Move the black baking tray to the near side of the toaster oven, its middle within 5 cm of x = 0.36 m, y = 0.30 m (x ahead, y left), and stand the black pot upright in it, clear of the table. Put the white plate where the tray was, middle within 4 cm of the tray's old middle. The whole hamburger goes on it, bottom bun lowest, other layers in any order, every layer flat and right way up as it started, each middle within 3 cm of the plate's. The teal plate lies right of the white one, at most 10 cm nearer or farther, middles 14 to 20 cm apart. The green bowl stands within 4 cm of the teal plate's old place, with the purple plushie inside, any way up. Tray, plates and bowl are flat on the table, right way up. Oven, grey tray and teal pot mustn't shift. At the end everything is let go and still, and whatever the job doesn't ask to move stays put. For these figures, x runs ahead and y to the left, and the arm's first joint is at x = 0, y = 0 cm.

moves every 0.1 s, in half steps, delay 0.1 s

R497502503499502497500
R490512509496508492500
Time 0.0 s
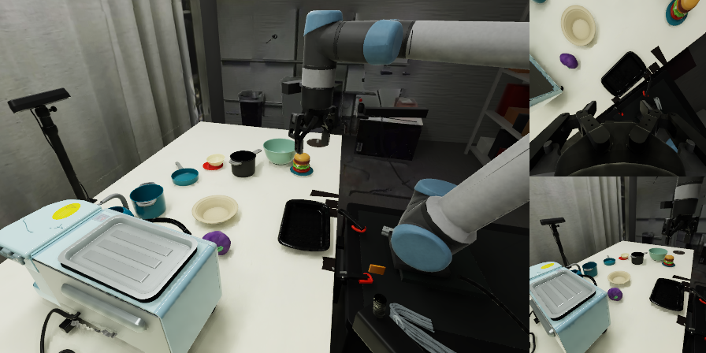C530 R531574413501600497582501557085

R479526518495518484500
R467546529493530472500
R453566539493542459500
R440590547493552447500
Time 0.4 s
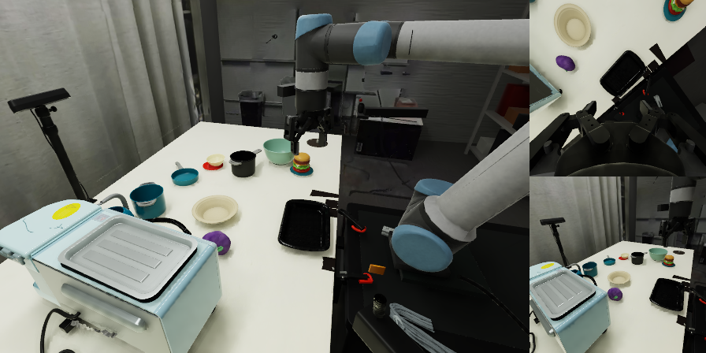C530 R528578416508600495586496550085

R432614553496560437500
R425636555500564430500
R423658552507564424500
R425674547514562420500
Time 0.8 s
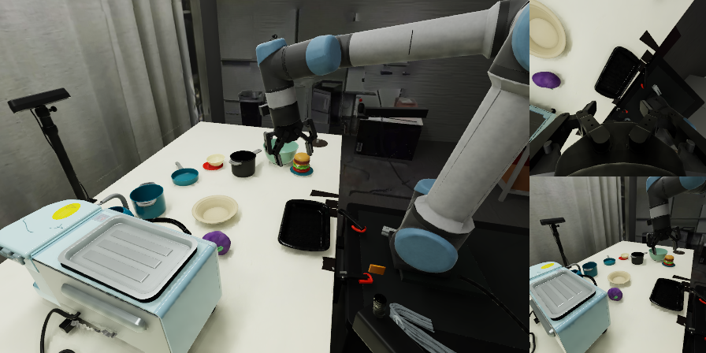C530 R520591423531594488592473527085

R432686538521558420500
R444690530524550424500
R454684523526544429500
R466670514527534437500
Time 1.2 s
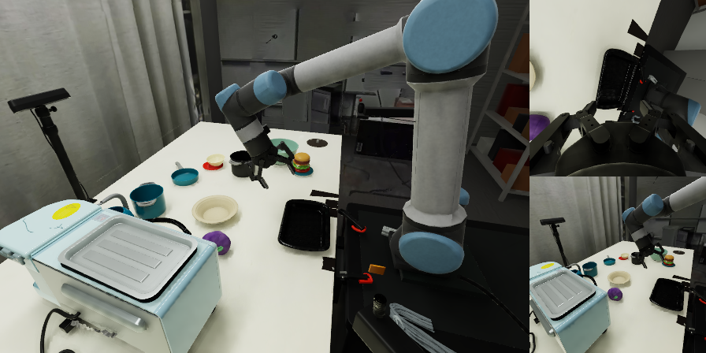C530 R512610427554583484584446505085

R476644509524526447500
R484610503520518460500
R491572501513512475500
R496542499508506484500
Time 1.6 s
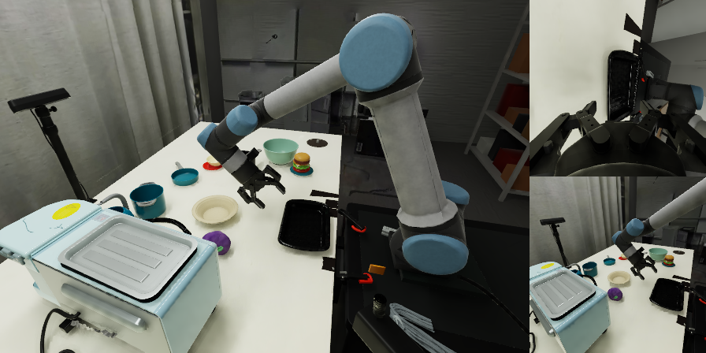C530 R509629429571569484568428488085

R501522498503502491500
R501512498
R503506499
R501504498
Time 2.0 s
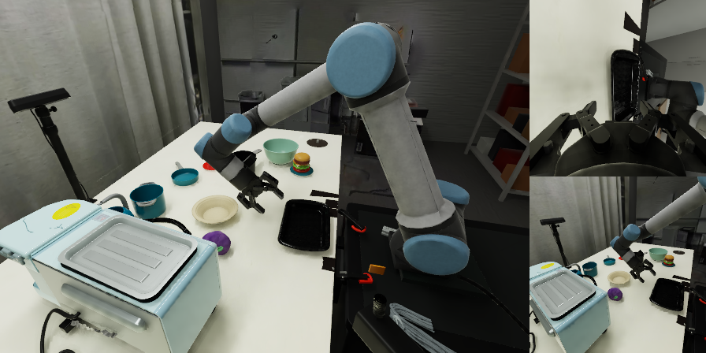C530 R508632429573567485566426486085

hold
hold
hold
hold
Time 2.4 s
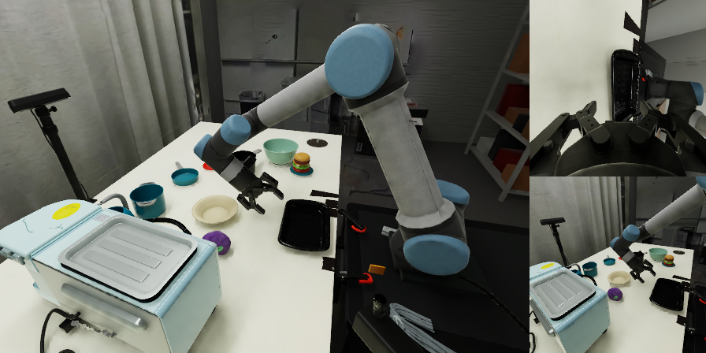C530 R508632429573566485565425487085

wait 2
R505510497499500502461
R510520495499498502461
R515528494499498502461
R520534492
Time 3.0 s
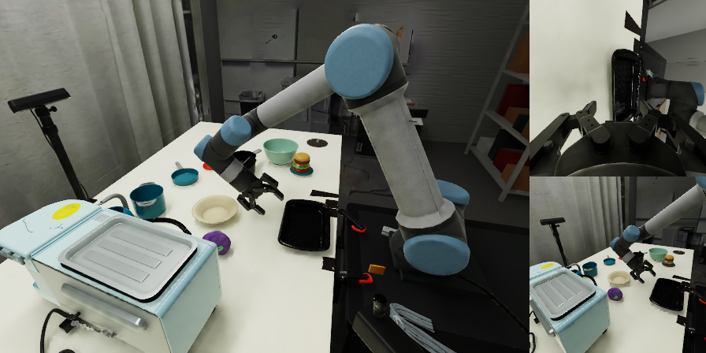C530 R509633428573567485565425487079

R524538491500498500460
R524534491500498500467
R528534493500498500481
R530534491500498500481
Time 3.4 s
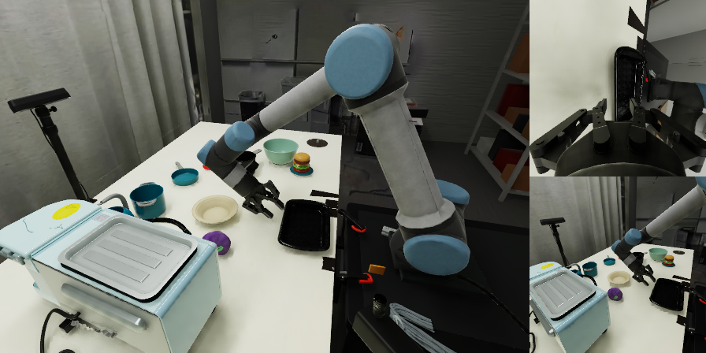C530 R511637427573567486566426487037

R528528493501498498491
R530528493
R532528494
R529524495
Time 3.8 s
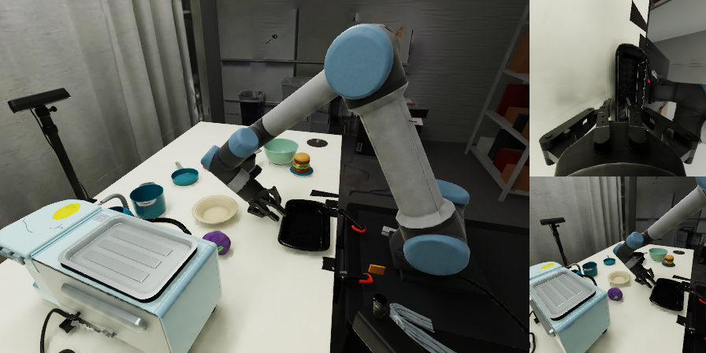C530 R514641427573567486566426488027

R524518498
R518514498
R513508500500502500473
R509504499499502502473
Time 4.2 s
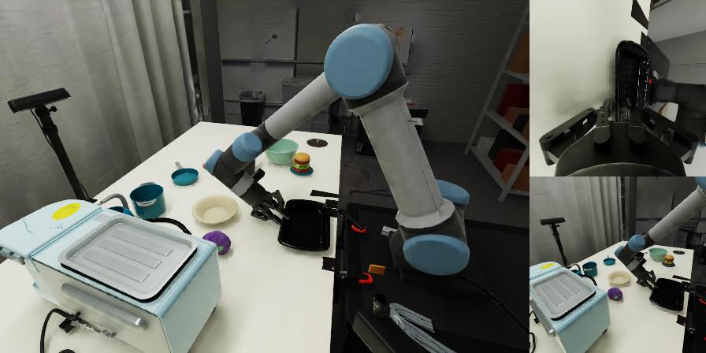C530 R516643426574566487565425488027

R508502501499502502473
R506500500
R504500499500500500484
R504498499500500500490
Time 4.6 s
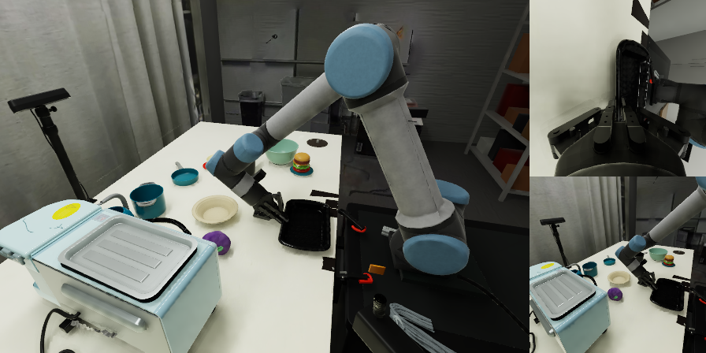C530 R517644426573567486566426488010

R503484499500500500490
R503470499500500500490
R499446489
R495426477
R489406463
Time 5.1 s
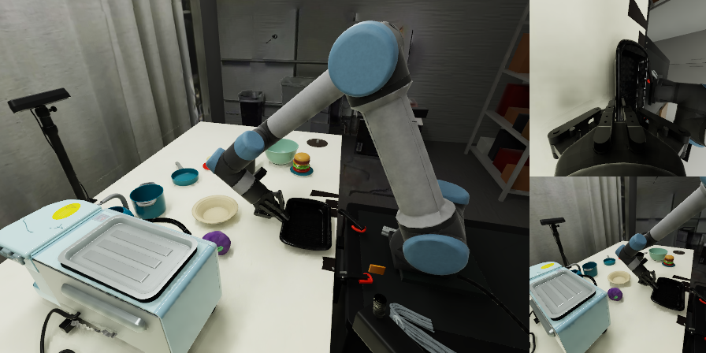C530 R518641425573567486565425488010

R484390448
R486412455
R488436466
R492462480
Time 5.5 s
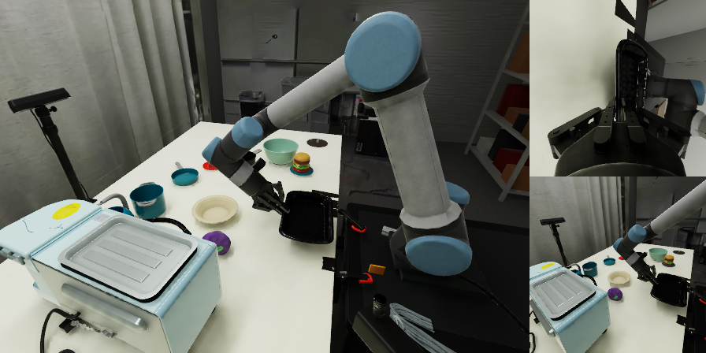C530 R516629420573567486565425488010

R493478489
R496488494
R496494499
hold
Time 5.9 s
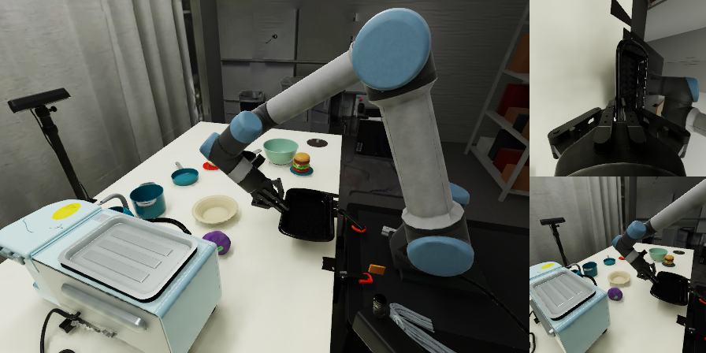C530 R516626419573567486565425488010

hold
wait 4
R498508487500506500490
R489520450501518504490
R476538397504538508490
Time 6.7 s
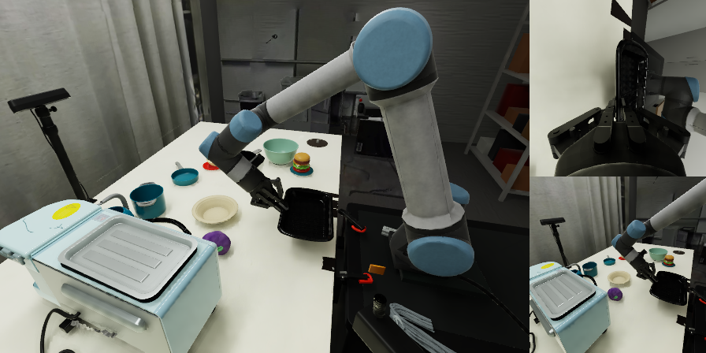C530 R515626418573567486566426486010

R463554335505560510490
R451562283503580509490
R441562248501592504490
R455546297499574502490
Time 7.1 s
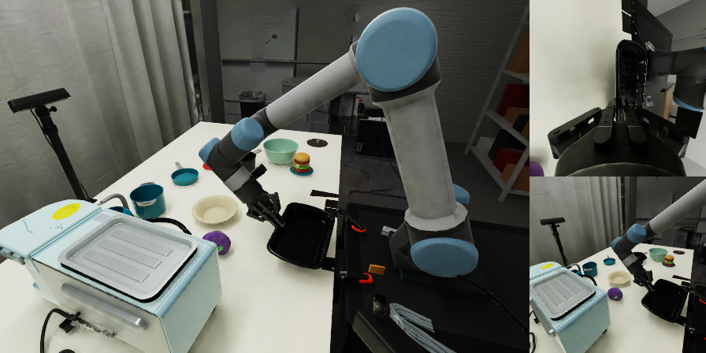C530 R510633398563571469563430468010

R454534292494576498490
R458524300492572493490
R462516312491568490490
R470510344491556490490
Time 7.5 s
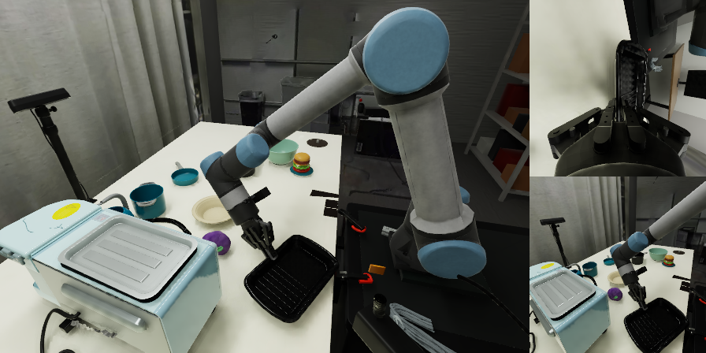C530 R505637376552571452552429452010

R481506392492538493490
R491502434496524494490
R497502465497512497490
R502502482499506497490
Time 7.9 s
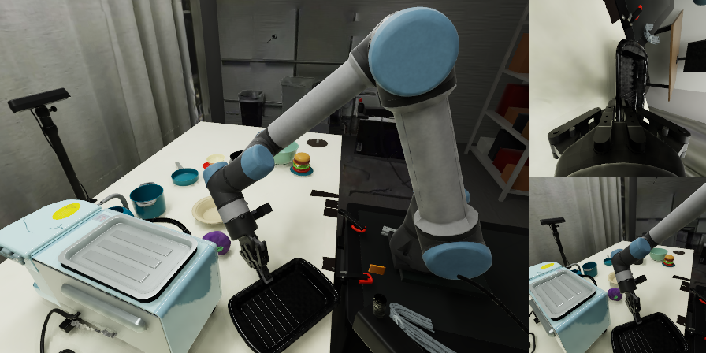C530 R501637361544567441540426446010

R503500491
R504500493
R504500495
hold
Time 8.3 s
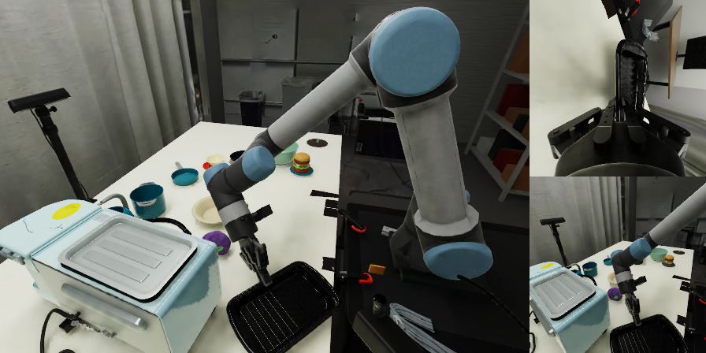C530 R501637360543567440539426445010

hold
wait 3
R499508502
R499518502
R499528502
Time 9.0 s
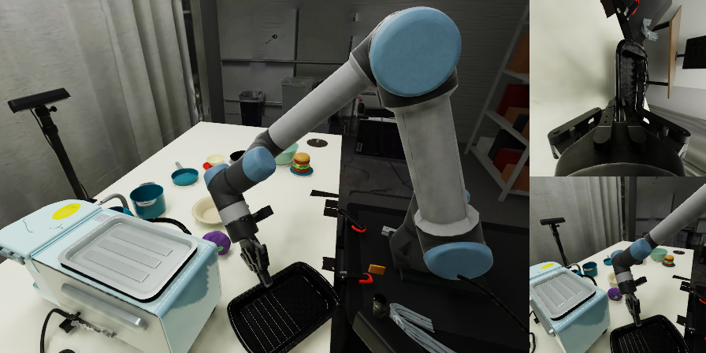C530 R501638360543567440539426445010

R499536502
R499534502
R502528501
R502520501498500499517
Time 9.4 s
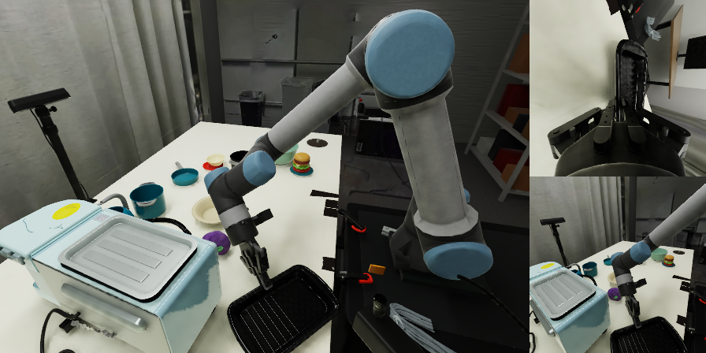C530 R501641360543567440539426445010

R502514501498500499517
R502510501498500499517
R501508503500500500517
R491494514500500500511
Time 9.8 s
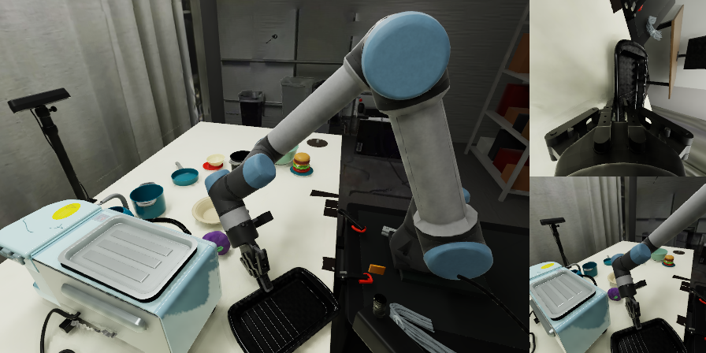C530 R502642360543567440539426446027

R483480526
R474460540
R465444547
R462414555
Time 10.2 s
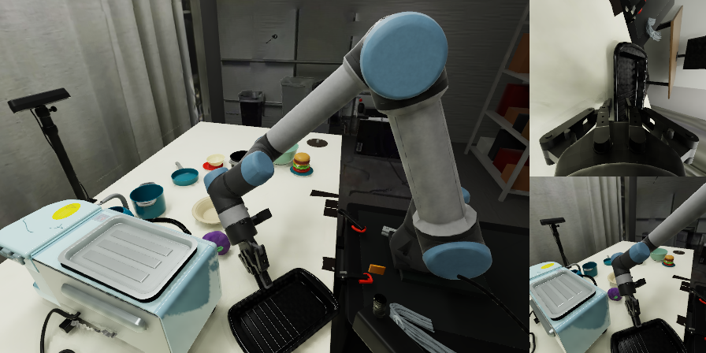C530 R500640362544567439539425446027

R463388559
R466366562
R470352564
R477382549
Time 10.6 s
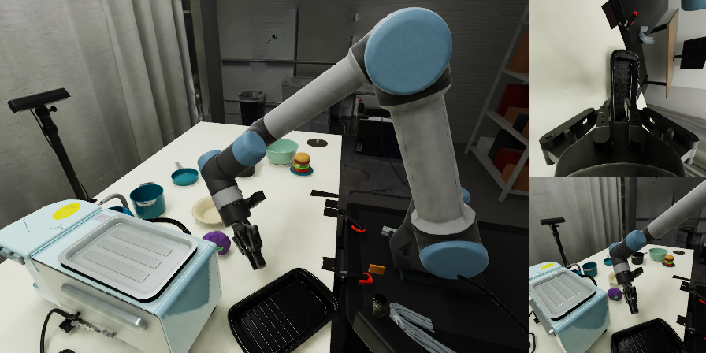C530 R496627369544566439539425446027

R484416535
R491448520
R494472511
R496486507
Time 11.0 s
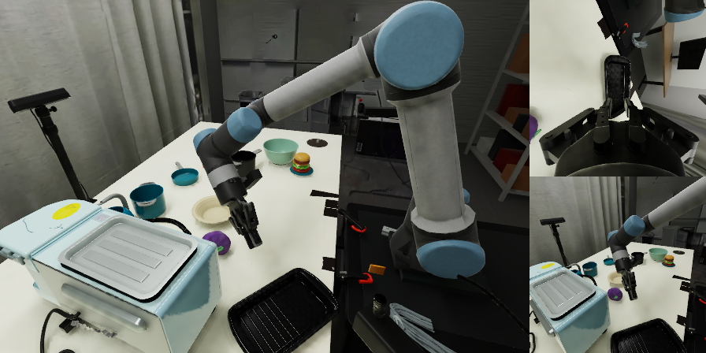C530 R494617373544566439539425446027

R497496501
hold
R501508498
R501508496
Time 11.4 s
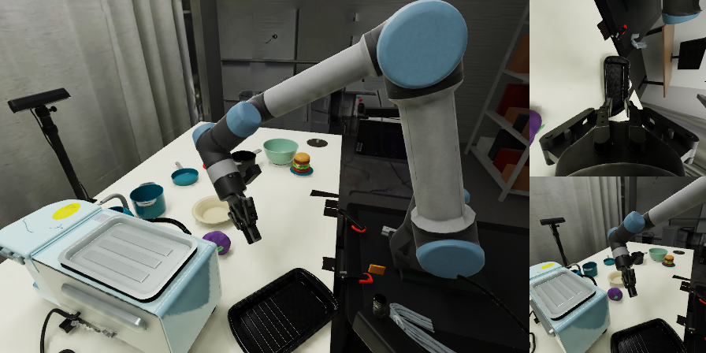C530 R494615374543567440539426446027

R501508496
R503508497
R503506497
R503504497
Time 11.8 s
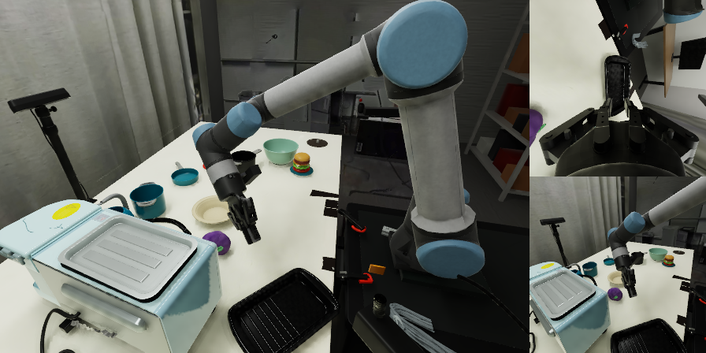C530 R494616374543567440540426446027

R503504497
hold
hold
hold
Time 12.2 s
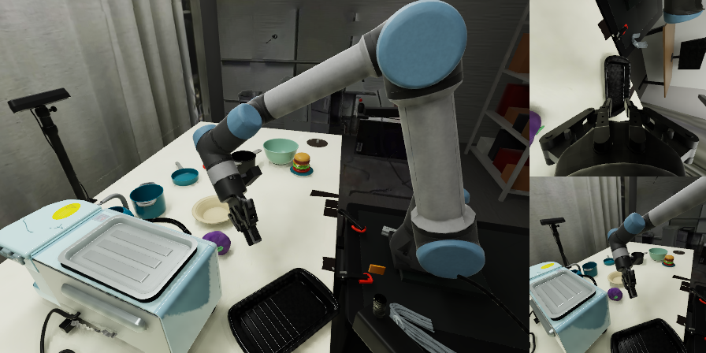C530 R494616373543567440539426446027

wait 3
R483502520500508500500
R442514571502526501500
R391530653504552501500
R344548749506580502500
R365542725506572502500
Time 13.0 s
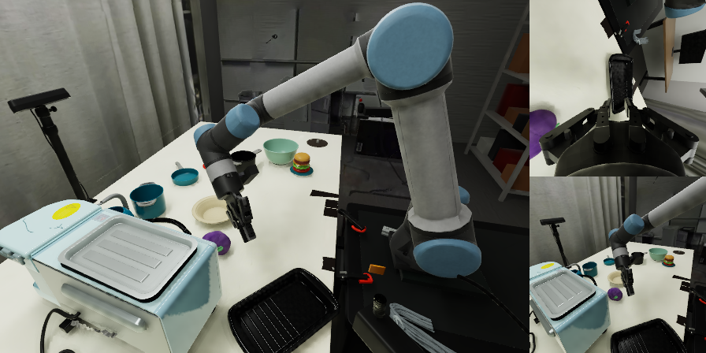C530 R488618380538567436534426442027

R401530675504554501500
R400540728504566501500
R400552798504582501500
R416544763504570501500
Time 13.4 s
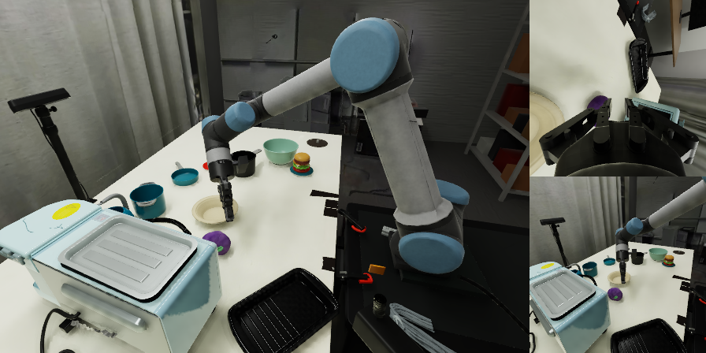C530 R472624410516568429513427433027

R442534704504554501500
R456538732502558501500
R467540747501560503500
R476534707501550503500
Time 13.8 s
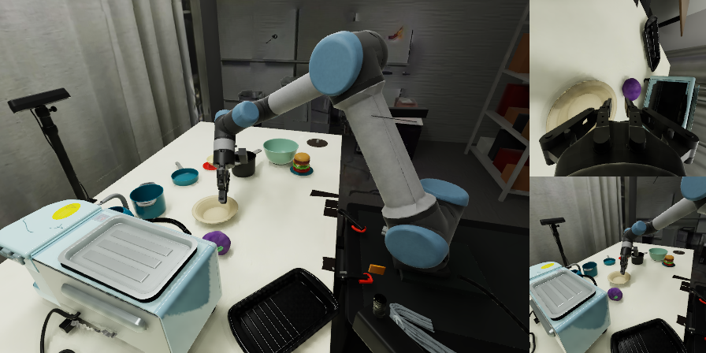C530 R465629435499569428497428431027

R485528683501544503500
R493518622501528503500
R495510577502518501500
R497504546502510501500
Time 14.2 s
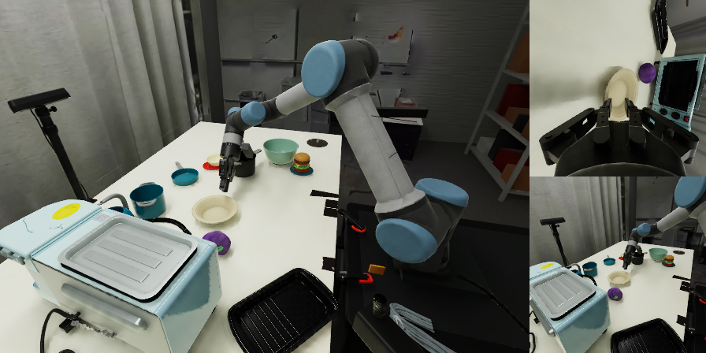C530 R463633458484569429484428433027

R498500525
R499498516
R498498512
R499498510
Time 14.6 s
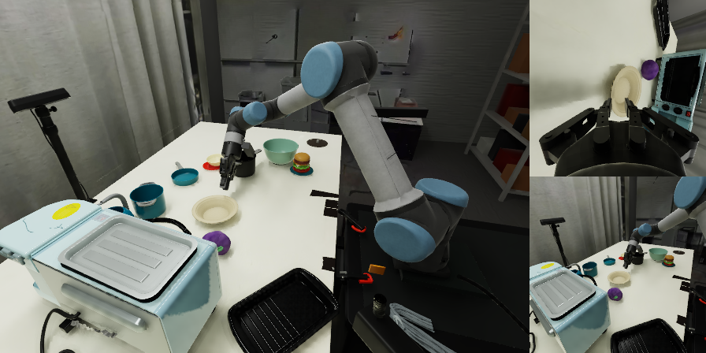C530 R463633460483569430483428433027

R498498506
hold
hold
hold
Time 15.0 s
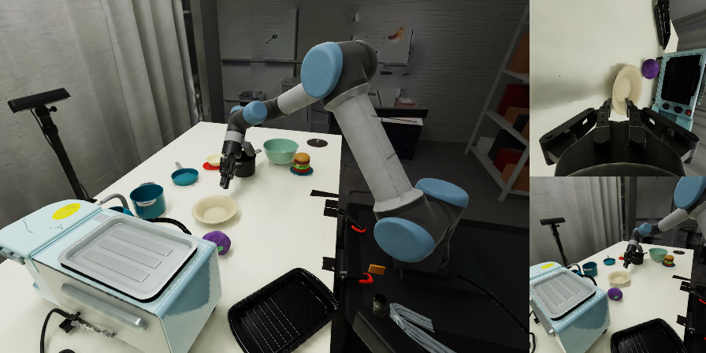C530 R462633461482570430483428433027

hold
R500512494
R500522487
R499530485
R497536478
R497540472
R496536473
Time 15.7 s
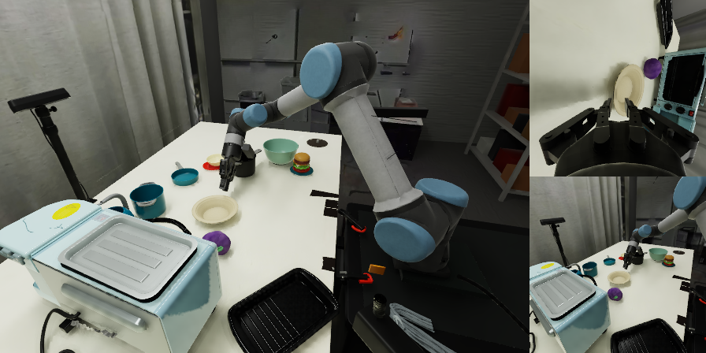C530 R462636460482570431483428432027

R496536469
R494536466
R496530469
R496530467
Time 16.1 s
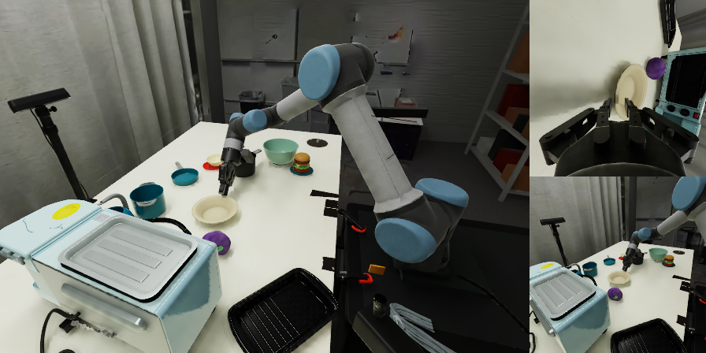C530 R461640457482570431483428432027

R495532465
R498526470
R498522474
R499516478
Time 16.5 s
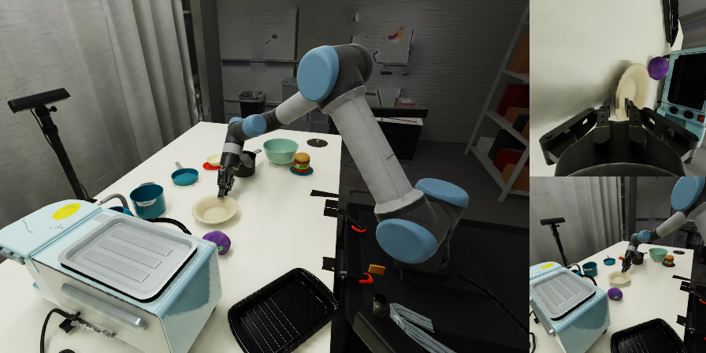C530 R460643455482570431483428432027

R499512483498500499473
R500508487498500499473
R501508490498500499473
R501506490
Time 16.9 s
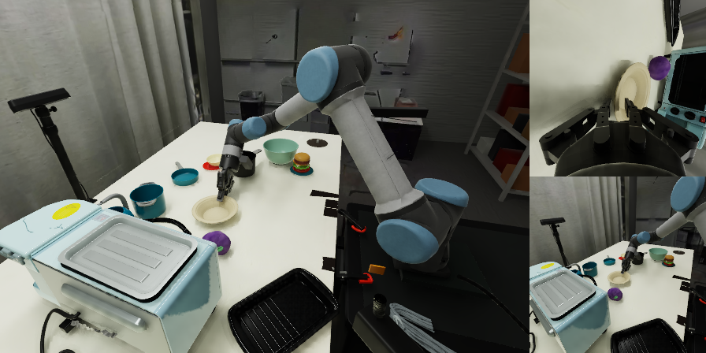C530 R460644454482570431483428433016

R503506491498498499485
R503506491498498499490
R505488491499498497490
R505472491499498497490
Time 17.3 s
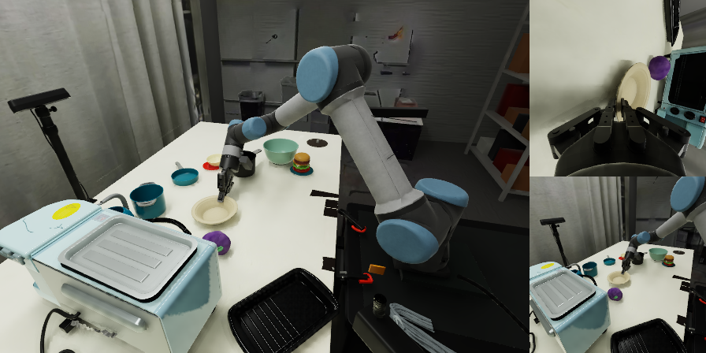C530 R460644453481569430483428433010

R521438488
R536408487
R534416488
R528436493
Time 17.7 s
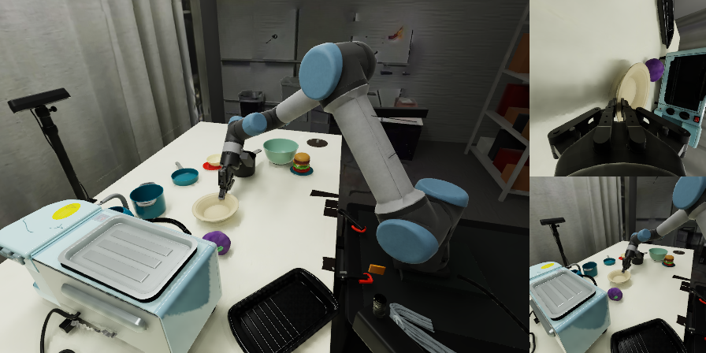C530 R462637452483569430483428433010

R518460496
R511478498
R507488498
R504492499
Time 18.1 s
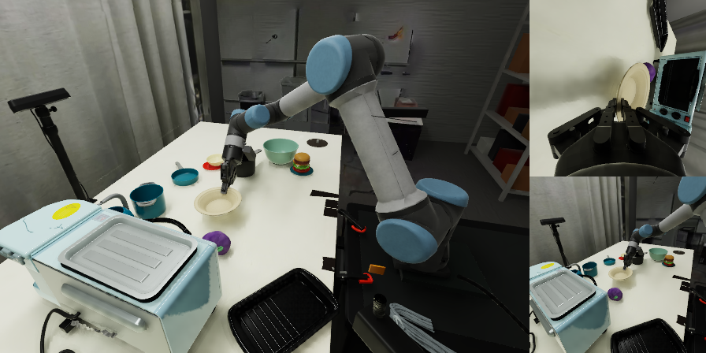C530 R464633451483569430483428433010

R504494499
hold
hold
hold
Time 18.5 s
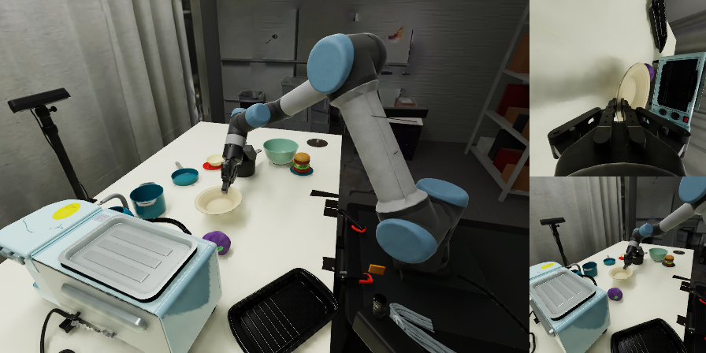C530 R465632451483569430483428433010

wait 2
R507506498502498501490
R533512490504488499490
R571522477508472501490
R616530463511454499490
R661536449511436498490
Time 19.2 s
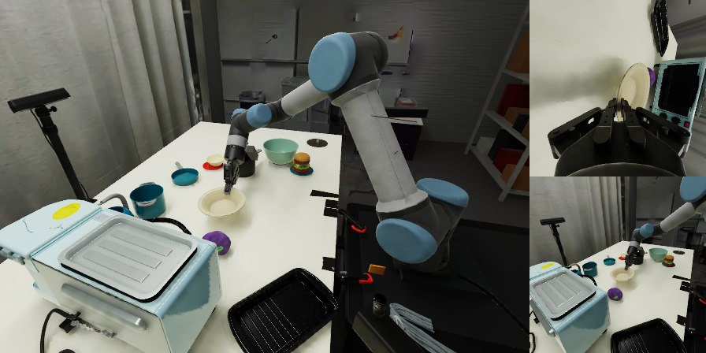C530 R470634450488571431487429430010

R698536440509420497490
R723532434505410497490
R736524434501404498490
R734516439494404498490
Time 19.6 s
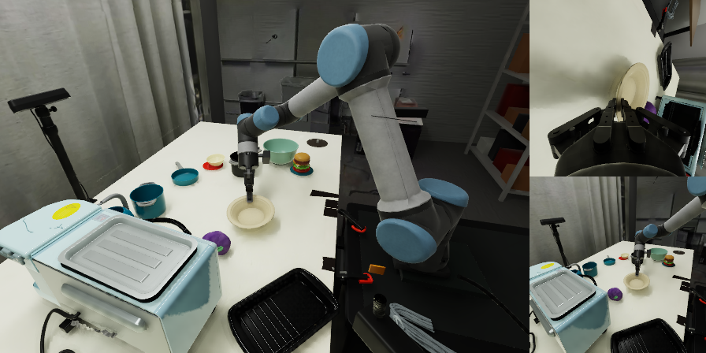C530 R491638443508574433507432427010

R716506446491410497490
R686500455487422496490
R640498467489440496490
R591496480491460497491
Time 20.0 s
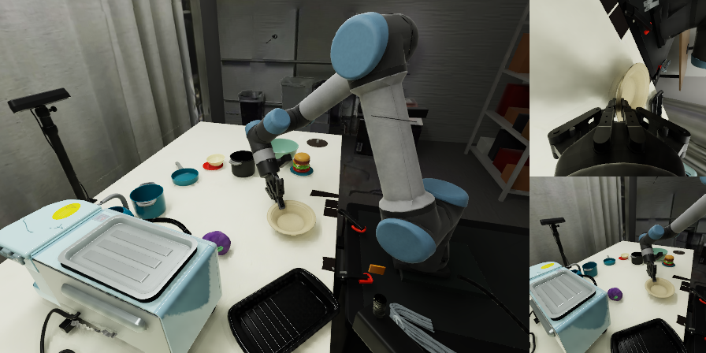C530 R517639436533571439533430436010

R553498488494476498491
R525498494496488499491
R512500496
R505500497
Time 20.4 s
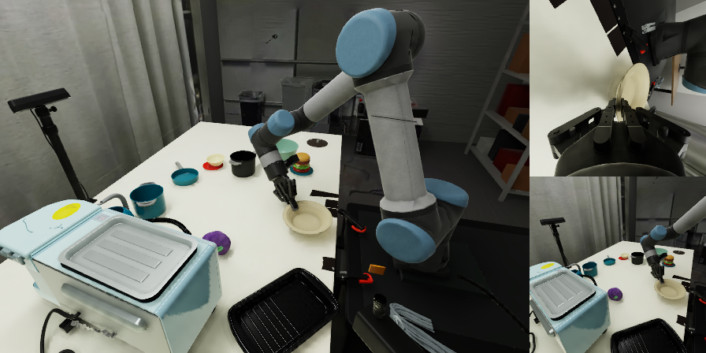C530 R525639435542569441540428443010

hold
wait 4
R498510499
R498518499
R498528499
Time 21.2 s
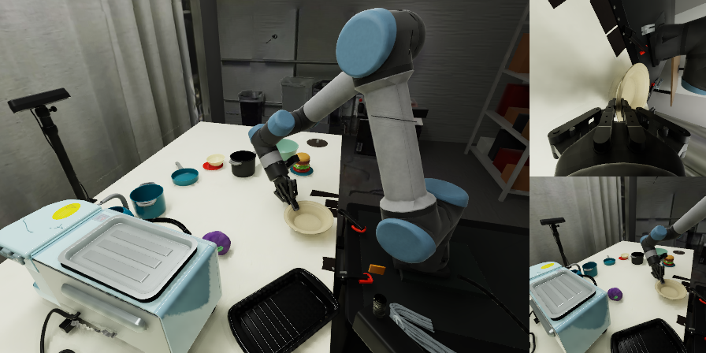C530 R526639435542569441540428444010

R498534499
R500532500
R500528500
R501520498500500500515
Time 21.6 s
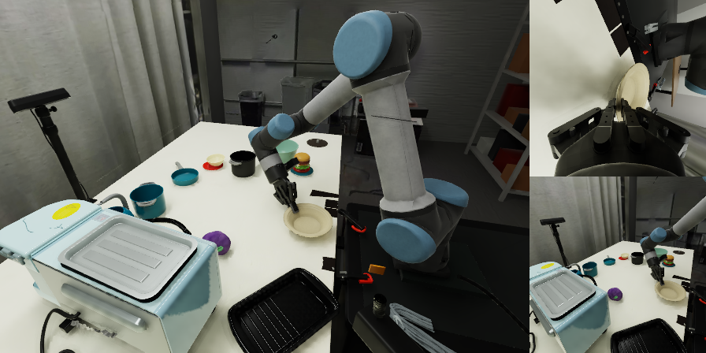C530 R526642435542569442540428444010

R501514498500500500515
R501510498500500500515
R501508498500500500515
R489490513500500500510
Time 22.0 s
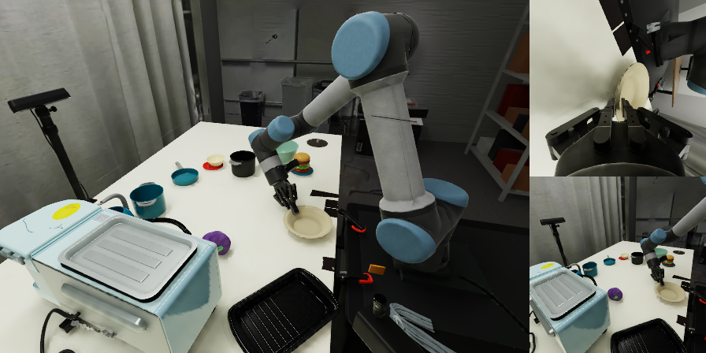C530 R526643435542569442541428444019

R480472527
R469440542
R461414552
R468378546500500500514
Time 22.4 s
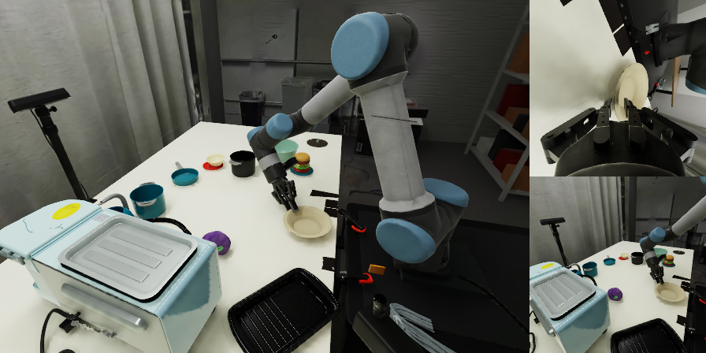C530 R524641437542569442540428444024

R475348538500500500514
R485324527500502500530
R490356516501502503530
R494348511501502503520
